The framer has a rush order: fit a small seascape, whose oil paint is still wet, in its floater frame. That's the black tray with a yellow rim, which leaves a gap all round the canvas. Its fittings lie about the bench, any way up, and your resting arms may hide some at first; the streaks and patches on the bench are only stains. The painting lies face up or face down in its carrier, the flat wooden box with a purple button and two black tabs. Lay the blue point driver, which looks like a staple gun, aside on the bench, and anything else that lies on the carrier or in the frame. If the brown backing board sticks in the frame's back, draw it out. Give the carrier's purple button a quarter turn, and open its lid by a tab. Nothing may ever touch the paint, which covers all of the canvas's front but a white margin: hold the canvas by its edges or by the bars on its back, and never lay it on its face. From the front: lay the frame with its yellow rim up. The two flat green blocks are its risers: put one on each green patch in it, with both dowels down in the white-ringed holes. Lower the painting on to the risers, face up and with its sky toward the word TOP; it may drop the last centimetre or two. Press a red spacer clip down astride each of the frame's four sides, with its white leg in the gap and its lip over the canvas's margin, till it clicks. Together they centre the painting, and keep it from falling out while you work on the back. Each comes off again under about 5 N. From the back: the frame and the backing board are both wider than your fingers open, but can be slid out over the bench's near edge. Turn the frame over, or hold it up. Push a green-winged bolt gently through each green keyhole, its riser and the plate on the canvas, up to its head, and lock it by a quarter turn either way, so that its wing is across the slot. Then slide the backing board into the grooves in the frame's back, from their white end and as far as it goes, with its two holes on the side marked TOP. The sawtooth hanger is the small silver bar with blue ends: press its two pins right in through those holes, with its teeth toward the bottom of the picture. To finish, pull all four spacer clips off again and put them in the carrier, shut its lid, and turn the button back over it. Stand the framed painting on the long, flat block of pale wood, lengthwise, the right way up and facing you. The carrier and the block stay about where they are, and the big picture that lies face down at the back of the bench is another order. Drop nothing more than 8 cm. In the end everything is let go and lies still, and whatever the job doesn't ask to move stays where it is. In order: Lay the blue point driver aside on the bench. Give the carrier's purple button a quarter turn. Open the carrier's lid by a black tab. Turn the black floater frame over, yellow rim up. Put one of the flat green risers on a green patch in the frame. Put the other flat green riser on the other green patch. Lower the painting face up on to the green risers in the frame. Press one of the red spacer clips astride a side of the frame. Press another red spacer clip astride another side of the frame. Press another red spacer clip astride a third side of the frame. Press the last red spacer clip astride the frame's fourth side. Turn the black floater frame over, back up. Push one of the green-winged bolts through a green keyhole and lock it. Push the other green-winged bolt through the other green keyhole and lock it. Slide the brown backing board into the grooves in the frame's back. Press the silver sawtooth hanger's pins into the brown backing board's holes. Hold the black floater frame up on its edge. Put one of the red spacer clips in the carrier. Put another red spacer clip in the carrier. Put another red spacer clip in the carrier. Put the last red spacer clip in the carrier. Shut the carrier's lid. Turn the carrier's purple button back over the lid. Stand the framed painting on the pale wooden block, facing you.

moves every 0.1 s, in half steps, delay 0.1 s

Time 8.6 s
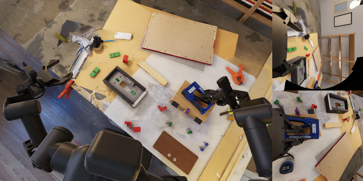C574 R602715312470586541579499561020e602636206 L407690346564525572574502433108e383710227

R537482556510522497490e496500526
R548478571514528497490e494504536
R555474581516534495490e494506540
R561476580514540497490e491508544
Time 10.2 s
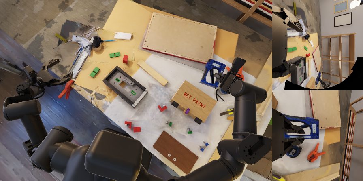C574 R634723340527583549589498455020e591651236 L407690346564525572574502433108e383710227

R489536485493514510490e489518513
R490522491496508506490e494510506
R496508496e498504502
hold
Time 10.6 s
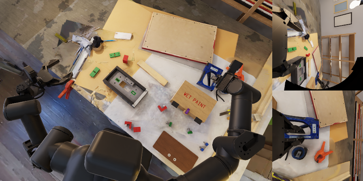C574 R633729337527587542585500447020e589654238 L407690346564525572574502433108e383710227

hold
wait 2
R498506502
R498514502
R500516502
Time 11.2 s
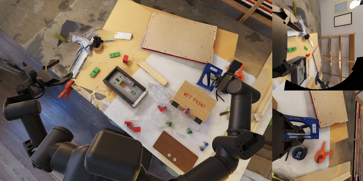C574 R632730337526587542585500447020e589654239 L407690346564525572574502433108e383710227

R502514500
R502512498
R502512498
R502512500
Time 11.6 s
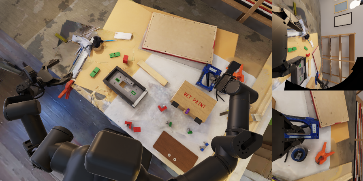C574 R632733338526587542585500447020e589655239 L407690346564525572574502433108e383710227

R502512500
R502510500
R502510500
R502506500
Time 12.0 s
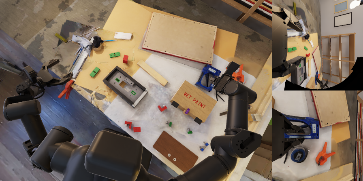C574 R632735338526587542585500447020e588656239 L407690346564525572574502433108e383710227

R502506500
R502508500
R502510500
R502510498
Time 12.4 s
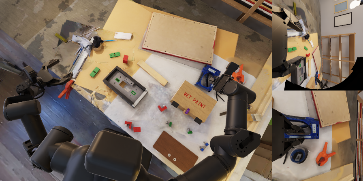C574 R632736338526587542585500447020e588657239 L407690346564525572574502433108e383710227

R502508498
R502508500
R502508500
R502508500
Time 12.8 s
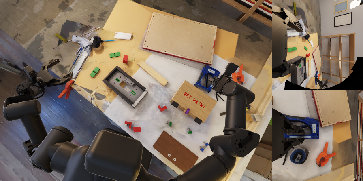C574 R632737338526587543585501447020e588657239 L407690346564525572574502433108e383710227

R502508498
R502506498
R500506496
R500506496
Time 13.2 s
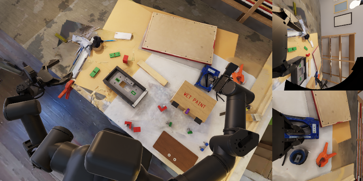C574 R632737338526586543585501447020e588657240 L407690346564525572574502433108e383710227

R500506496
R500506496
R502506496
R502506496
R500506496
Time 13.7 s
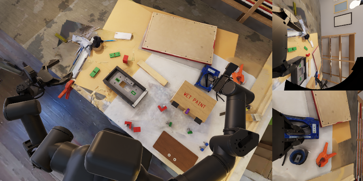C574 R632737338526586543585501447020e588657240 L407690346564525572574502433108e383710227

R500504496
R500504496
R500506496
R500506496
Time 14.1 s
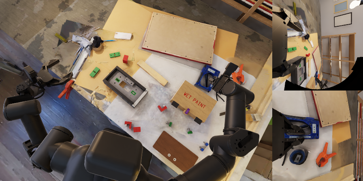C574 R632737338526586543585501447020e588657240 L407690346564525572574502433108e383710227

R502506496
R502506496
R500506496
R500504496
R500504496
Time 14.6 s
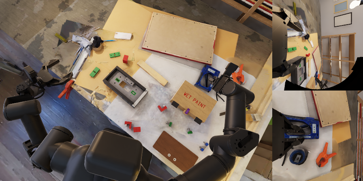C574 R632737338526586543585501447020e588657240 L407690346564525572574502433108e383710227

R500506496
R500506496
R502506496
R502504496
R500504496
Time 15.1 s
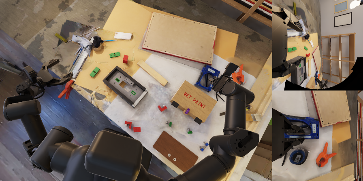C574 R632737338526586543585501447020e588657240 L407690346564525572574502433108e383710227

R500504496
R500506496
R500506496
R502506496498500500514
R502504496498500500514
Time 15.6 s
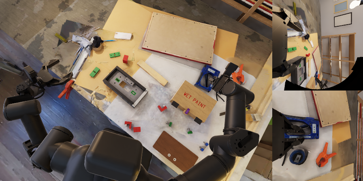C574 R632738338526586543585501447020e588657240 L407690346564525572574502433108e383710227

R500504496498498498512
R500506494498498498506
R500508494
R500508494
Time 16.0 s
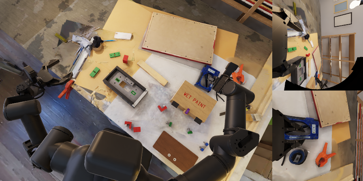C574 R633737339526586543585501447032e588657239 L407690346564525572574502433108e383710227

R500508494
R500508494
R500492494
R500478494
R500456496
R500442496
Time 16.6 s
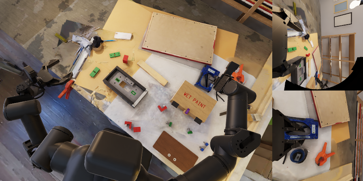C574 R632734338527586543585500447033e588656239 L407690346564525572574502433108e383710227

R502462498500500500511
R502488498500500500511
R500506494498500500508
R502506494
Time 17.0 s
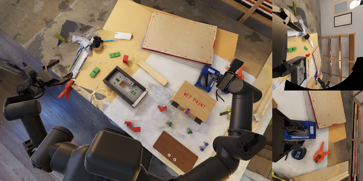C574 R632727338527586543585500447043e589653238 L407690346564525572574502433108e383710227

R500506494
R500506494
R500506494
R502506494
R502506494
R502506494
R500506494
R500506494
R500506494
R500506494
R500506496
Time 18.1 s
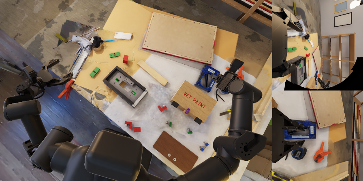C574 R632727338527586543585500447043e589653238 L407690346564525572574502433108e383710227

R500504496
R500504496
R500504496
R500506496
R500506496
R500504498
R500504498
R500504498
R500504498
R500504496
R500504498
R500504498
R500504496
R500504498
R500504498
R500504496
R500504498
R500504498
R496498502500498500500e500498500
R485484511500488496500e502490498
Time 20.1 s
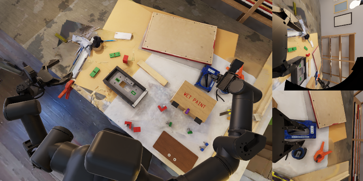C574 R632727338526586543585500447043e590652238 L407690346564525572574502433108e383710227

R472464526502478492500e504480496
R458448536503468488500e506470494
R444438537503458484500e509460490
R430436530501450482500e511452485
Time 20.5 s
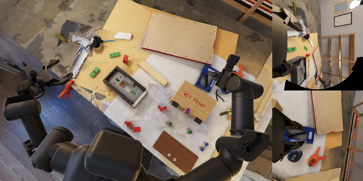C574 R623718345521583551595495468043e590647237 L407690346564525572574502433108e383710227

R421442513497446480500e511448483
R412452495491444479500e509444479
R410468471485442481500e510442475
R413482447481442483500e508442468
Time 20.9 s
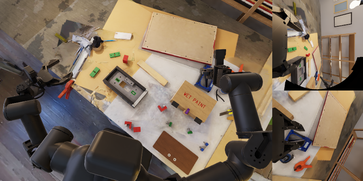C574 R607709346511584554599484504043e592638234 L407690346564525572574502433108e383710227

R423498421475446482500e508444464
R432512400471450484500e508448460
R441522382469452486500e507452456
R454526369467458488500e507456454
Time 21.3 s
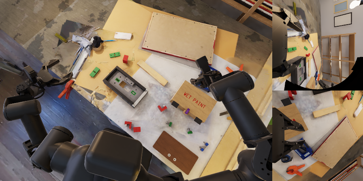C574 R589709329501592540586479546043e594627227 L407690346564525572574502433108e383710227

R462528363465464490500e505460456
R468526364466468492500e503466458
R476522370468472494500e505472458
R481518385472478496500e502478464
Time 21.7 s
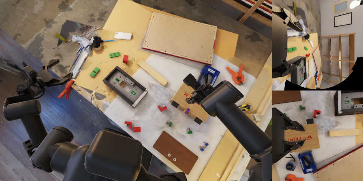C574 R580715297499599513568491573043e595619218 L407690346564525572574502433108e383710227

R486514405478484499500e502484470
R490510429484488499500e501490478
R497506458490494499500e501494488
R499502482e500498496
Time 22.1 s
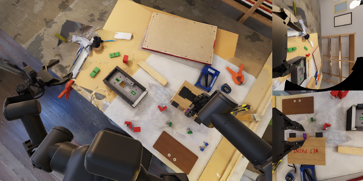C574 R578717283499600501561500579043e595616213 L407690346564525572574502433108e383710227

R502502494
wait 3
R500506498
R500510498
R500512498
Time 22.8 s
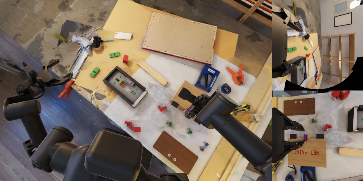C574 R578718282499600500561500579043e595616213 L407690346564525572574502433108e383710227

R498512500
R498512500
R498510500
R498508502
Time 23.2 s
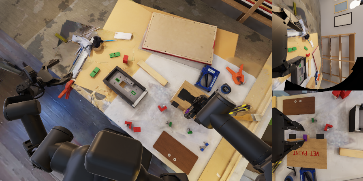C574 R578720282499600500561501579043e595617213 L407690346564525572574502433108e383710227

R498508502
R498506502
R498506502
R498506502
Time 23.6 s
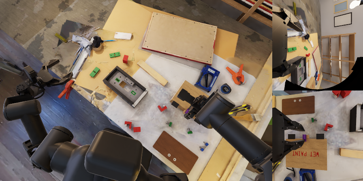C574 R578722282499600500561501579043e595618214 L407690346564525572574502433108e383710227

R498508502
R498508502
R498508502
R498506502
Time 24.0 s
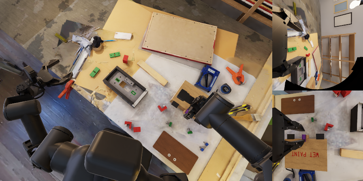C574 R578723282499600500561501579043e596618214 L407690346564525572574502433108e383710227

R498504502500500500478
R498500502500500500478
R500500502500500500483
R500500502502500500494
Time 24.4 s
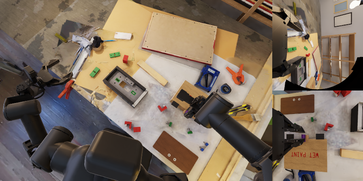C574 R578724282500600500561501579024e596619215 L407690346564525572574502433108e383710227

hold
hold
hold
R498500502500484500500
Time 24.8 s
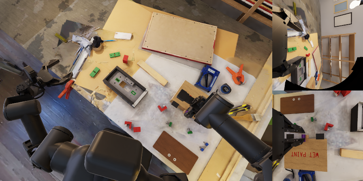C574 R578724282499600500561500579024e596619214 L407690346564525572574502433108e383710227

R498500502500468500500
R500500500500462500500
R500500498500462500500
R500500498500462500500
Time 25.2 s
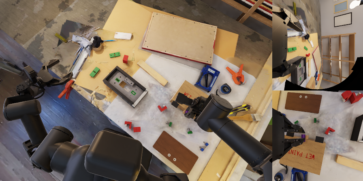C574 R578724282500600500538500593024e596618211 L407690346564525572574502433108e383710227

R500500498500464500500
R502500498500464500500
R502500498500464500500
R502500496500464500500
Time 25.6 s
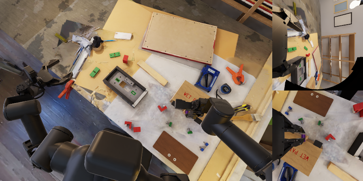C574 R577724282500600500510500599024e597618208 L407690346564525572574502433108e383710227

R502500496498464500500
R502500496498464500500
R502500498498464500500
R502500498498464500500
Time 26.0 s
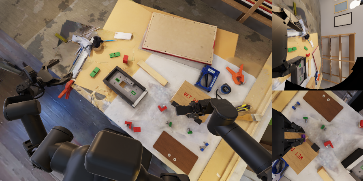C574 R577723282500600500482500598024e597618207 L407690346564525572574502433108e383710227

R502500498500462500500
R504500498500462500500
R504502498498464500500
R504502500498464500500
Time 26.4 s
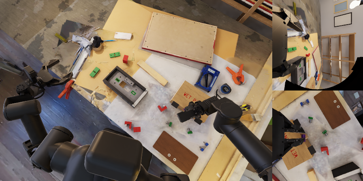C574 R577723282500600500455500589024e597618207 L407690346564525572574502433108e383710227

R504500500500464500500
R504500500500464500500
R504500500500464498500
R504502500500462498500
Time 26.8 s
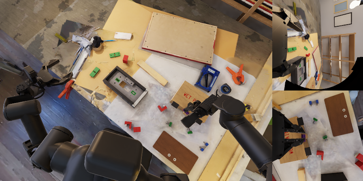C574 R577723282499600500434499575024e596618210 L407690346564525572574502433108e383710227

R504502500498462498500
R504500502498480500500
R506500502
R506502500
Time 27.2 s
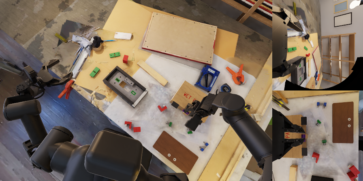C574 R577723282499600499421499561024e596618213 L407690346564525572574502433108e383710227

R504502500
R504500502
R506500502
R506500500
R506500500
R504502500
R504502500
R506500502
R506500502500500498514
R506500500500500498514
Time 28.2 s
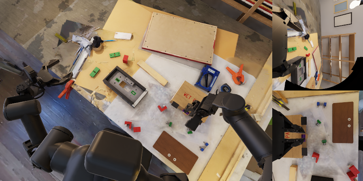C574 R577723282499600500421499561025e596618213 L407690346564525572574502433108e383710227

R504500500500500498511
R502500500500500498505
hold
hold
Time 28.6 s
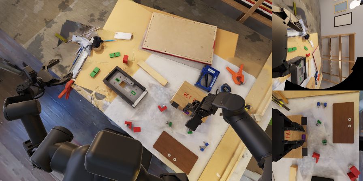C574 R578723282500600500420500561037e596618213 L407690346564525572574502433108e383710227

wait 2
R502476498504504502500
R504450496506508506500
R504454494513516513500
R506472492521522517500
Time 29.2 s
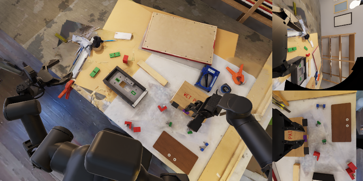C574 R578716281496600505424494565038e597621204 L407690346564525572574502433108e383710227

R505488486523526519492
R505490488523526519492
R505490488525524520494
R505490490527522520500
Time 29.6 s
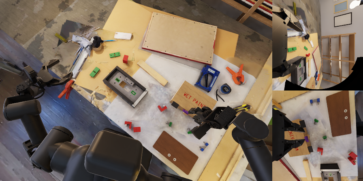C574 R582715277487597521439476576031e599642184 L407690346564525572574502433108e383710227

R494488496531522522500
R498486496535522520500
R509492485531520516500
R511498479529520516500
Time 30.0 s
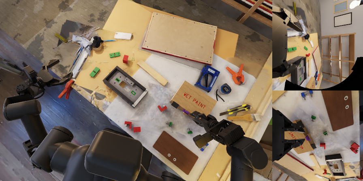C574 R582714275480588544455452575031e589677168 L407690346564525572574502433108e383710227

R513498479529520516500
R513500477529520516500
R513500477531518514500
R514500475531518512500
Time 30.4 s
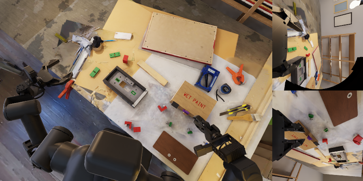C574 R584713272478575562469434568031e575691160 L407690346564525572574502433108e383710227

R516506475531516512500
R515510477531516514500
R515518479529514512500
R513522483525512510500
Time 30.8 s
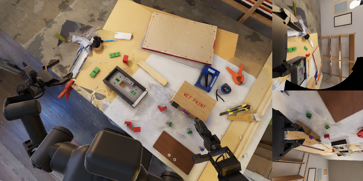C574 R586715267480554582482416552031e557702156 L407690346564525572574502433108e383710227

R511520489521510509500
R509518490518508507500
R508516492514506505500
R506514494512504505500
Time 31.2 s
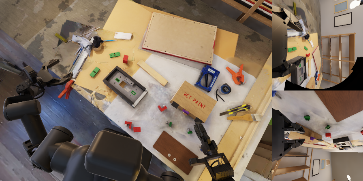C574 R587719265482543588489410542031e549707158 L407690346564525572574502433108e383710227

R506514494512504503500
R506514494512504503500e486502495
R504510496510504505500e493496488
R502512492
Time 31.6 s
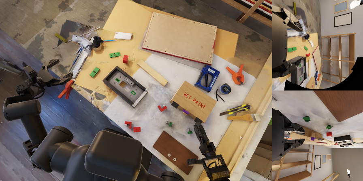C574 R588721265484534593492406533031e545709160 L407690346564525572574502433108e383710227

R500510494504502502500
R500510496506502502500
R504508496508502502500e497492486
R504506496506502500500e501486476
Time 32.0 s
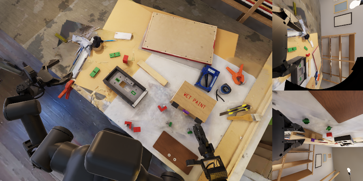C574 R589722264485529594494404529031e544709160 L407690346564525572574502433108e383710227

R500514492502502502500
R498510496
R500508498504502502500e501490484
R502506498506502500500e503486478
